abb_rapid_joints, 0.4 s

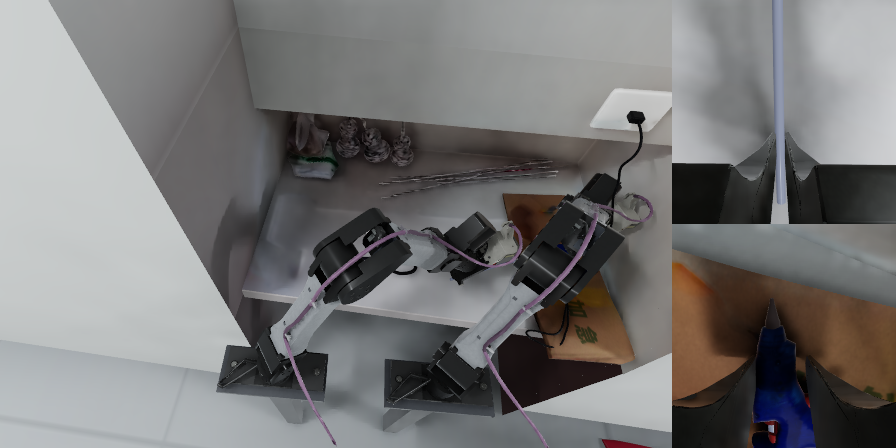R joints -40 118 81 -20 22 27, 341 -517 44, 16 -61 -78, -96 -29 2, 36. L joints -56 120 75 -1 11 11, 263 -261 19, 22 -66 -71, -95 -31 -1, 6. Camera -183 49 896, 54 3 -84, 8 -100 2
T_ROB_R: MoveAbsJ [-39.6,118.0,81.3,-20.0,21.6,26.9], vmax, fine, tool0;
T_ROB_R: g_MoveTo 35.6;
T_ROB_L: MoveAbsJ [-56.1,120.3,74.7,-0.9,10.7,11.3], vmax, fine, tool0;
T_ROB_L: g_MoveTo 6.0;

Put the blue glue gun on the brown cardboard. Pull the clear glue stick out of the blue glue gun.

T_ROB_R: MoveAbsJ [-39.6,116.5,83.6,-23.3,21.4,27.0], vmax, fine, tool0;
T_ROB_R: g_MoveTo 0.0;
T_ROB_L: MoveAbsJ [-55.9,117.4,74.6,-3.7,10.7,11.4], vmax, fine, tool0;
T_ROB_L: g_MoveTo 0.0;
